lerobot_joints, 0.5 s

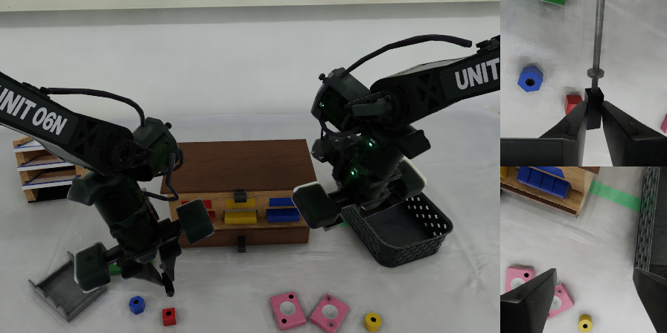R joints 31 105 66 -39 3 11, 315 -138 117, 21 7 -98, 35 -94 1, 65. L joints -29 108 56 -34 12 -47, 262 134 66, -3 -24 -97, 31 -93 22, 13. Camera -105 30 561, 78 -4 -62, -5 -100 0
{"right_j1.pos": 30.6, "right_j2.pos": 105.2, "right_j3.pos": 65.8, "right_j4.pos": -38.6, "right_j5.pos": 3.2, "right_j6.pos": 10.8, "right_grip.pos": 79, "left_j1.pos": -28.6, "left_j2.pos": 107.8, "left_j3.pos": 56.3, "left_j4.pos": -33.7, "left_j5.pos": 12.3, "left_j6.pos": -46.9, "left_grip.pos": 15}

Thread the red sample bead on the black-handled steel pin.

{"right_j1.pos": 37.5, "right_j2.pos": 107.1, "right_j3.pos": 63.1, "right_j4.pos": -29.2, "right_j5.pos": -2.5, "right_j6.pos": -0.9, "right_grip.pos": 65, "left_j1.pos": -20.5, "left_j2.pos": 107.4, "left_j3.pos": 58.7, "left_j4.pos": -39.6, "left_j5.pos": 19.4, "left_j6.pos": -1.1, "left_grip.pos": 0}
